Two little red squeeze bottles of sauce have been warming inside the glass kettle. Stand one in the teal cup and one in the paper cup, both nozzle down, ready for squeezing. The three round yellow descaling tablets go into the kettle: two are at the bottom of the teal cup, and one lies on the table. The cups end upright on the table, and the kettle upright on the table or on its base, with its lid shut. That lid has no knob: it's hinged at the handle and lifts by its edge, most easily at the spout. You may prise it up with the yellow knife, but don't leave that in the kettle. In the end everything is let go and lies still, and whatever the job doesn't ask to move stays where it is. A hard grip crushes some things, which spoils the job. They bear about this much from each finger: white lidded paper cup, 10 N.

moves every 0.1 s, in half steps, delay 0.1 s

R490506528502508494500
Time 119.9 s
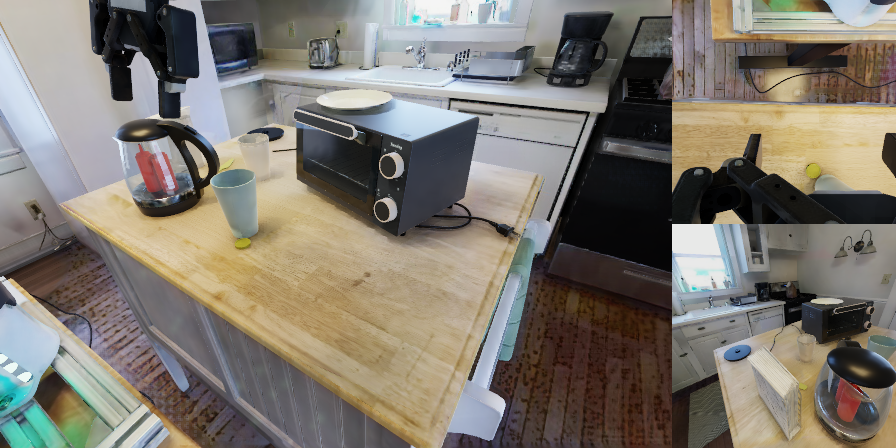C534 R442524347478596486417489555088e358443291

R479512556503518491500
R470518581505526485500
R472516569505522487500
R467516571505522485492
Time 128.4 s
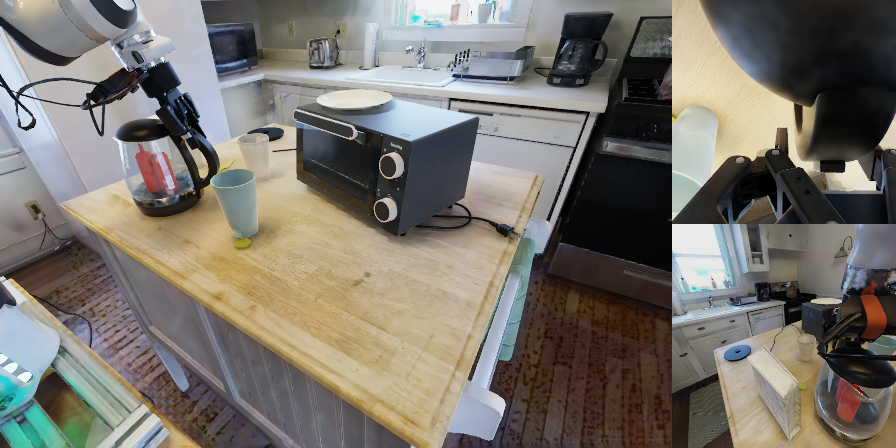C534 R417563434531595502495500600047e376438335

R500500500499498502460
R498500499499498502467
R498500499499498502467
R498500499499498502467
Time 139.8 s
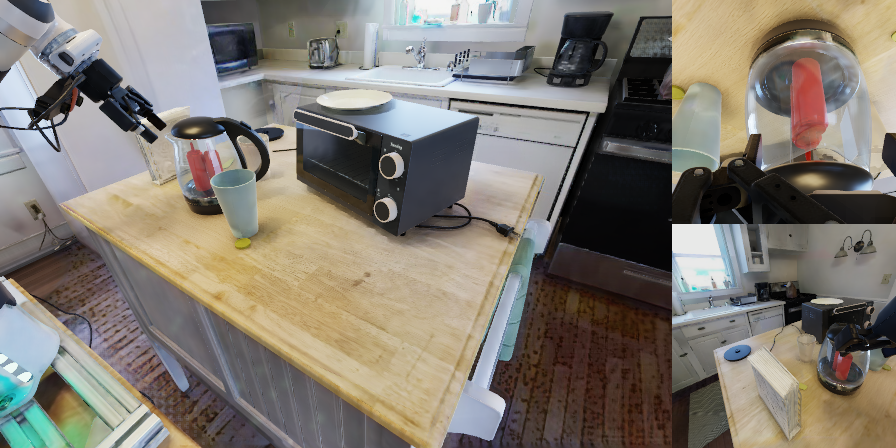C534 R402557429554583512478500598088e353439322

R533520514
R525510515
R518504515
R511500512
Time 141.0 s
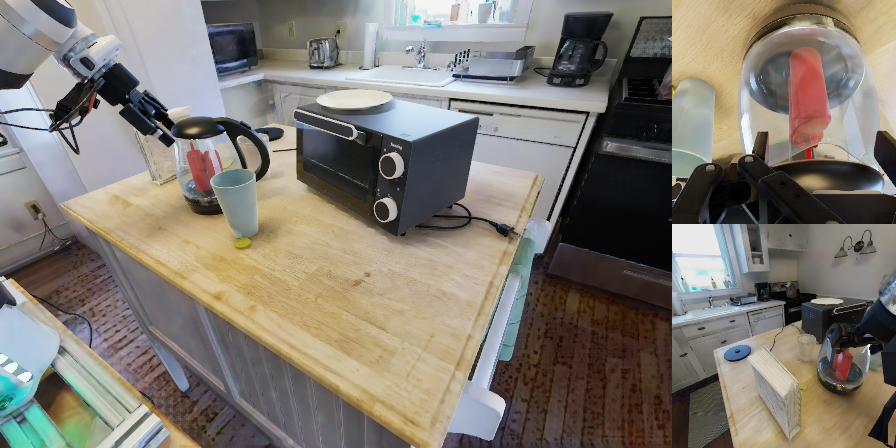C534 R407559431553584513479499598077e357438327

R503482499496498499495
R506480496496498499490
R506480496497498497495
R508480494497498497491
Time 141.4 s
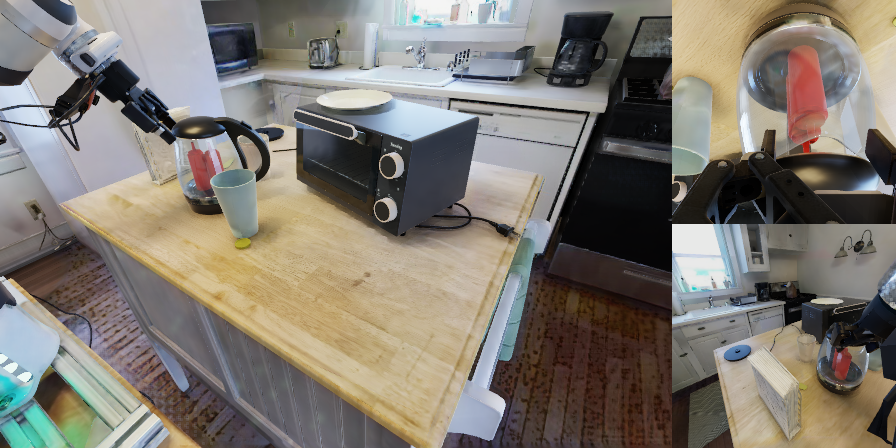C534 R407557432552584513479498598067e357438326

R508480494495498496495
R509478492495496496491
R513476492495498496495
R515474493495498496491
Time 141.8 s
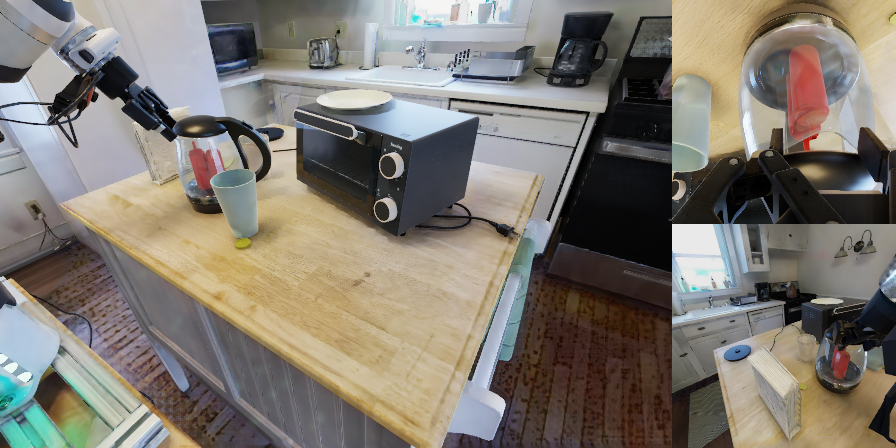C534 R407556432552584514478498598057e356438325

R517470493495498496495
R520466492495498496489
R520462492495498496494
R520458492493498496486
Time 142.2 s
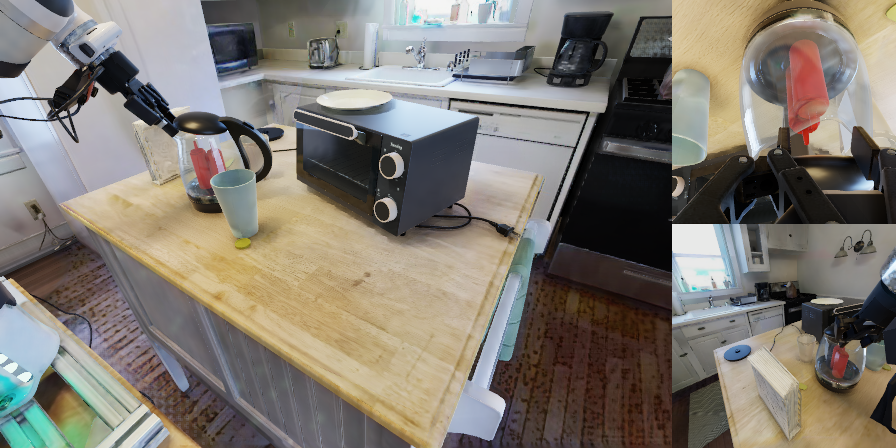C534 R408553432551585514478497597047e356438324

R520456492493500496491
R520448492493500496484
R522440493495498496492
R527436494495498496485
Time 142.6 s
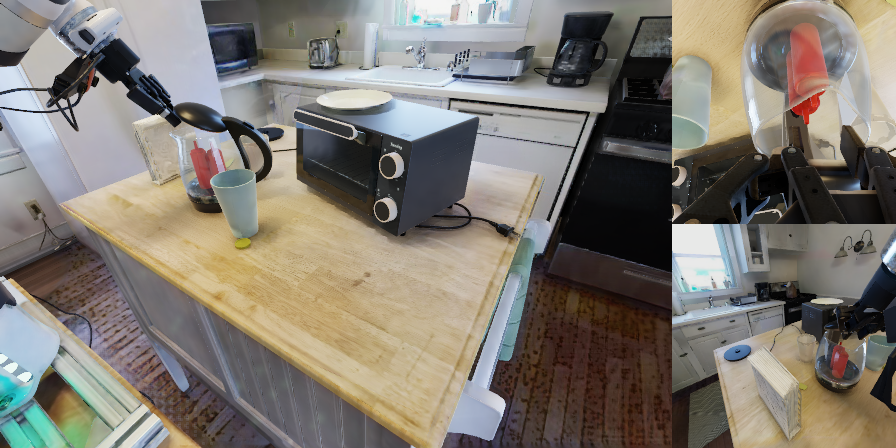C534 R410548433552584514478497598031e354438322

R535434495495498496493
R544438496493498502494
R549444498492498506500
R555450500489498513500
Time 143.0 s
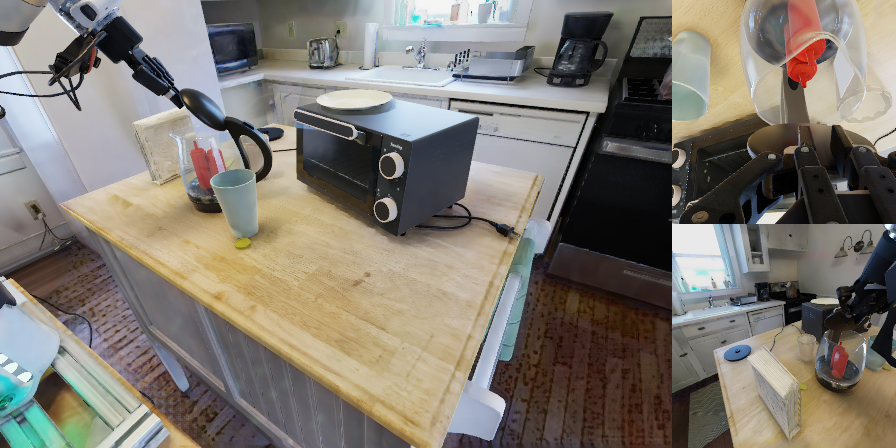C534 R415539434552584515478497597020e354439319

R556458502487498519500
R556468504485498525500
R554482510486498529500
R552496514486496529500
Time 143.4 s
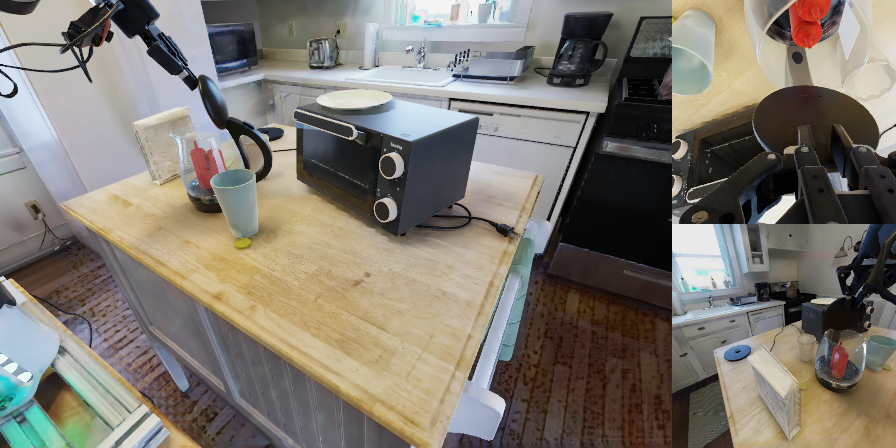C534 R424531434546588513479497598020e357438319

R552504516487496527500
R538512513487496519500
R527514509489496513500
R486528497489496513500
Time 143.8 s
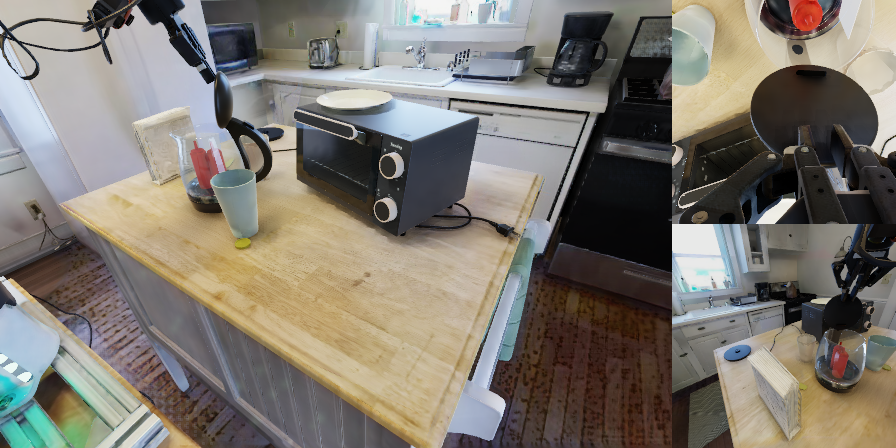C534 R432529436537592511478497598020e364437323

R454540486489498515500
R451536483489498513500
R442540478489498513500
R443542474489498513500
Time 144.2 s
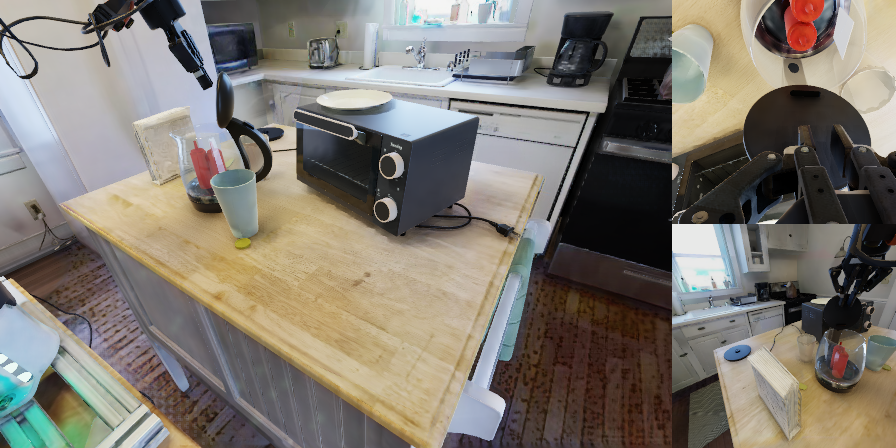C534 R428533437531595510478497598020e366436324

R444542472489498513500
R458534473490498509500
R465528473491498508500
R469524474492498506500
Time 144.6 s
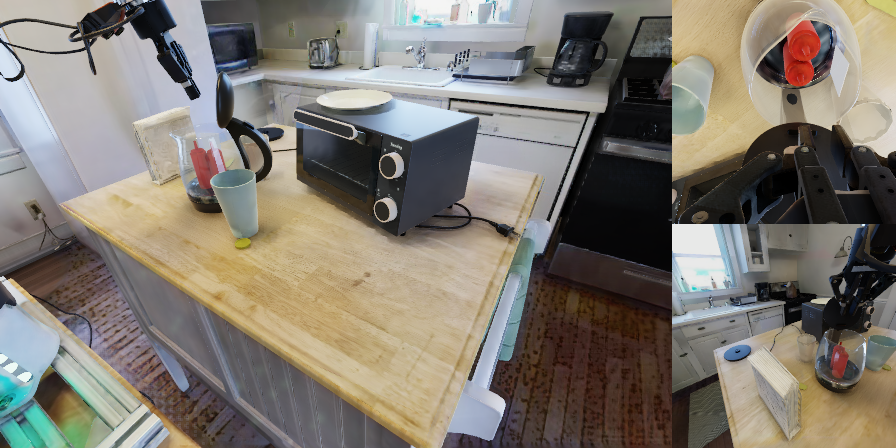C534 R420537436526596508478498598020e366436324

R469524474492498506500
R470520475492498506500
R475518475494498504500
R477516475494498504500
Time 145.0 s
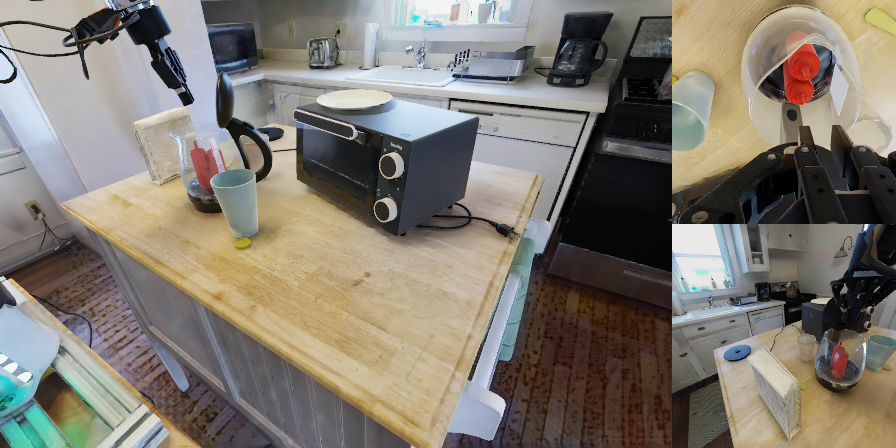C534 R416540435523597507478498598020e366437324

R479516474492498504500
R479514474492498504500
R483512475493498502500
R487510477493498502500
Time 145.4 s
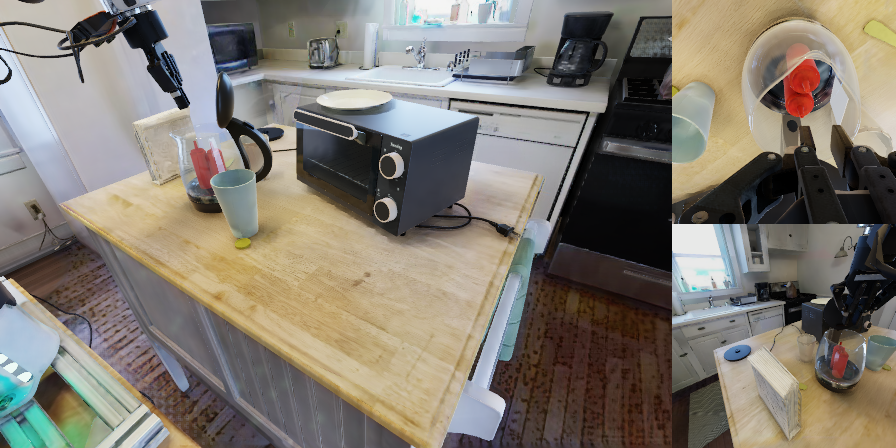C534 R414541435521598507478498598020e365437323

R491508478494498500500
R494506479
R494504479
R494504479
R494504479
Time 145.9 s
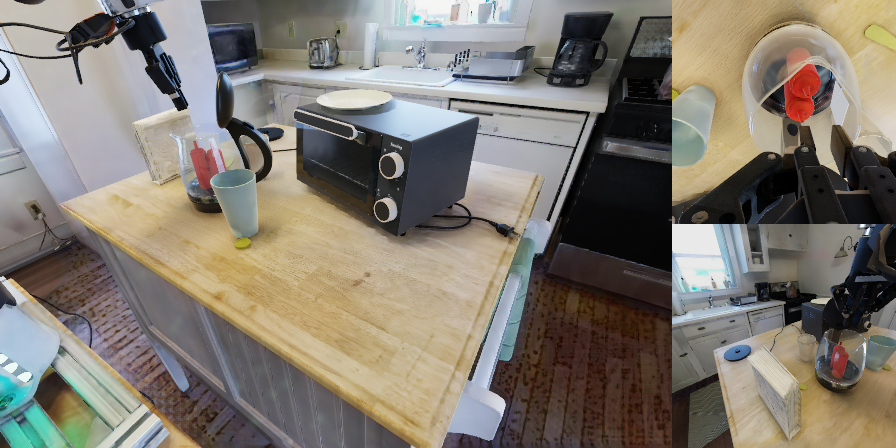C534 R413542434521598507478498598020e365437323

R496504482
R498502487
R499500491
hold
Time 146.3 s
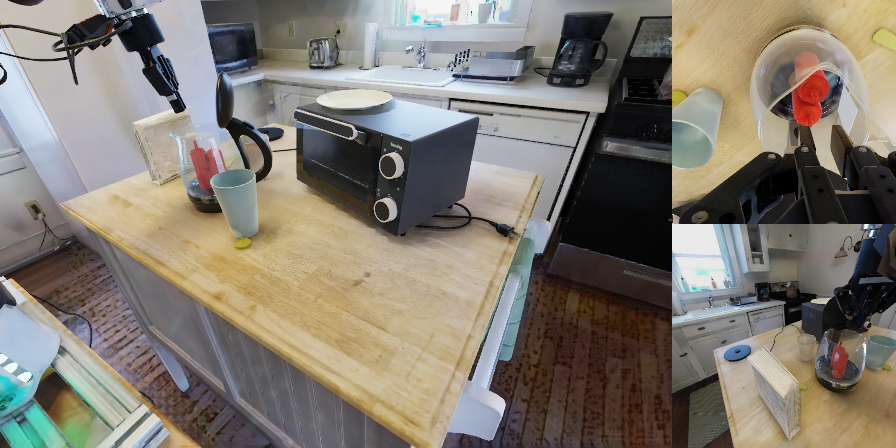C534 R413542432521598505478500597020e365437323

hold
hold
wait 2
R506526508499510508500
R510552514499522516500
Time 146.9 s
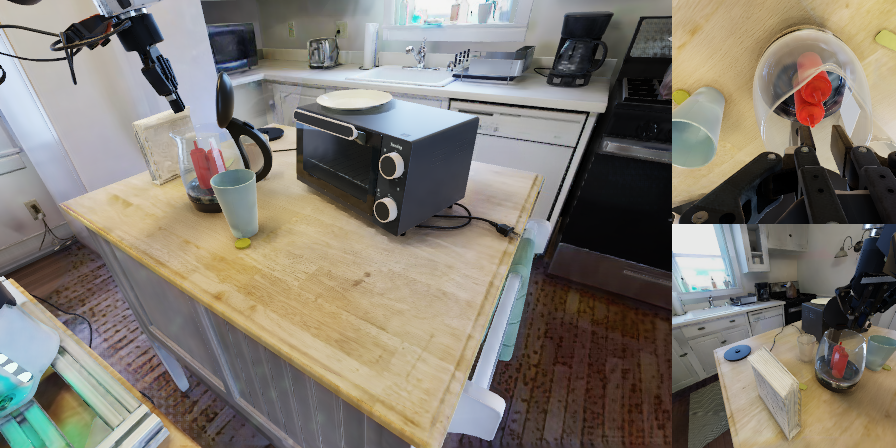C534 R412542431521598504477501597020e365437323

R514574520499528521500
R517582525499530521500
R517568531501524517500
R516558535502518513500
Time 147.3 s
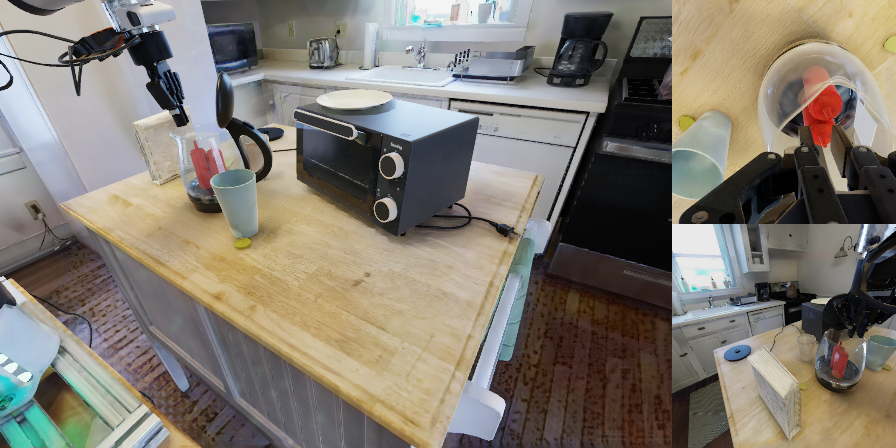C534 R413551430513599500488501599020e369436327

R514548534504514508500
R512542532504512506500
R511534529505510504500
R512530525504508501500
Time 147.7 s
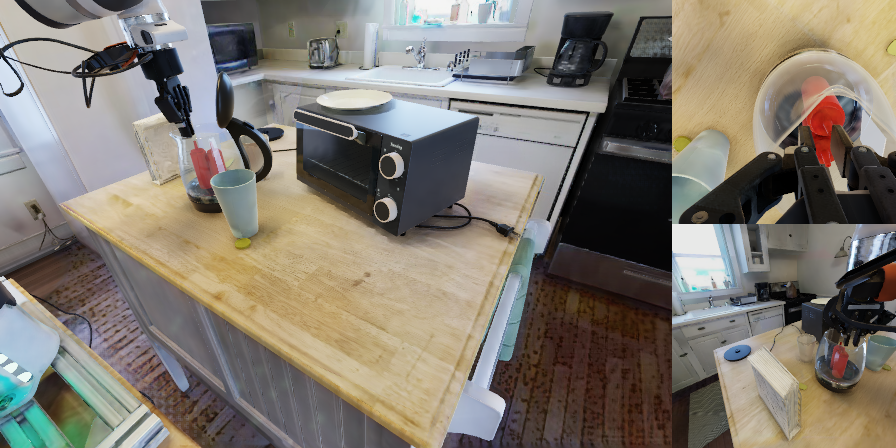C534 R413557432508600499493502600020e374437332

R515528524504506499500
R515528524504504499500
R516528522505504498500
R516530520503504497500
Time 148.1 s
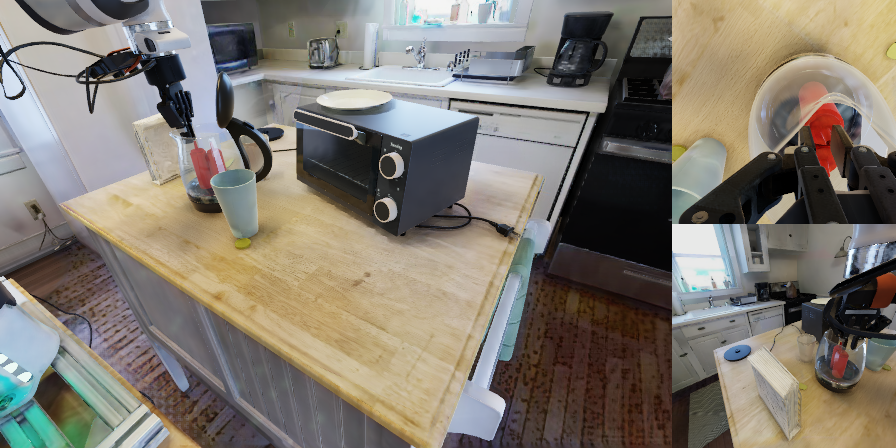C534 R412560432507600499494501600020e376437333

R518530517503504497500
R518524517
R518520517503504497500
R518516517503504497500
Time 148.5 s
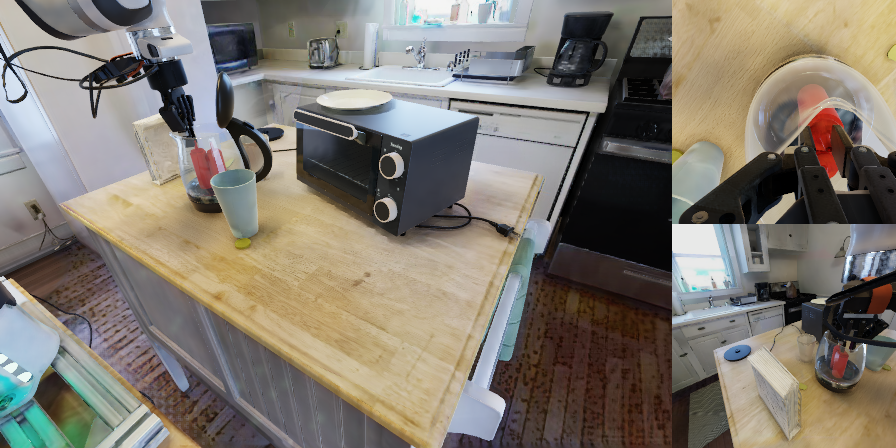C534 R412562433507600499494501600020e378437335

R518512517503504497500
R518512517504504495500
R518512517504504495500
R513512513
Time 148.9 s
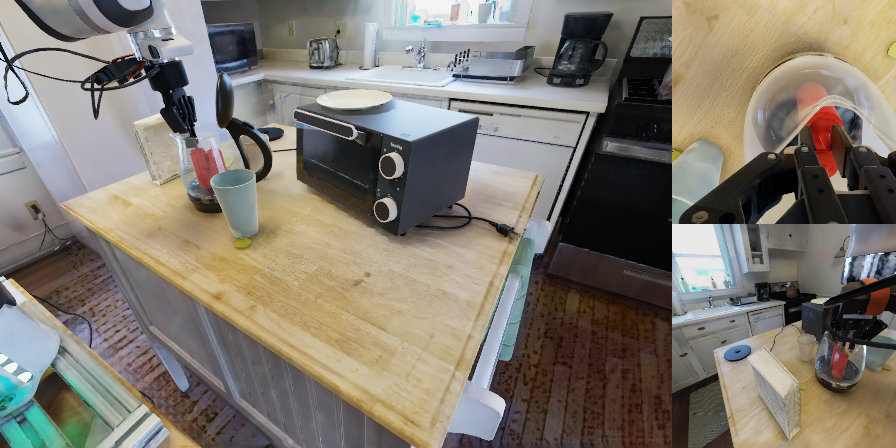C534 R413562433508600500495501600020e378438335

R507508511
R504504508
R500498506
R499496504
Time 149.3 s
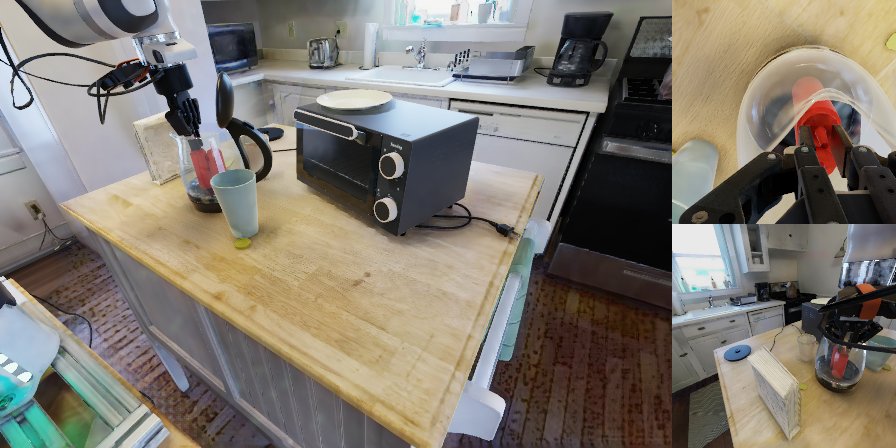C534 R415564434508600501496500600020e380438337

R497496501
hold
hold
hold
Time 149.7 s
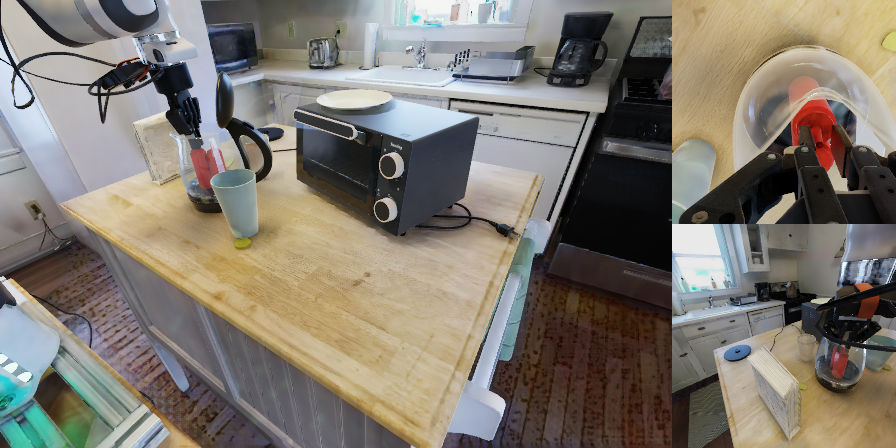C534 R415564435508600501496499600020e380438337

R499498496
R501498496
R501498496
R501498496
R499498496
hold
R499498496500500500480
R499498496500500500480
R499498496500500500482
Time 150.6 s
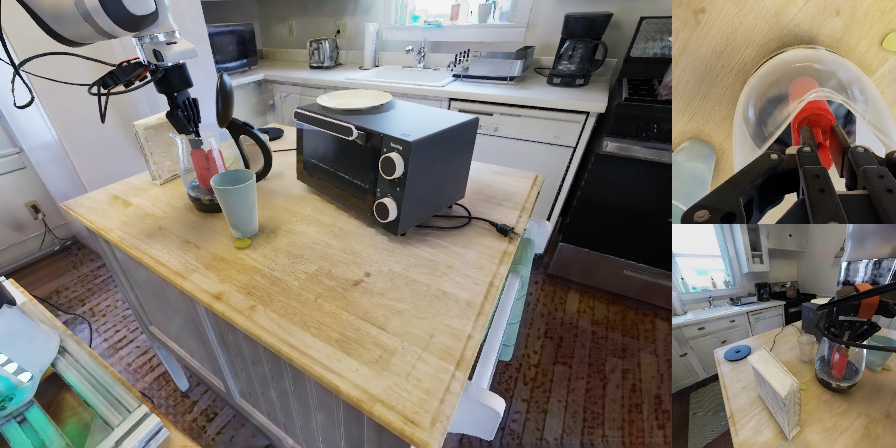C534 R415564435508600501496499600012e380438337

R499498496500500500493
R499500496500500500495
R499500496500500500495
R499500496500500500495
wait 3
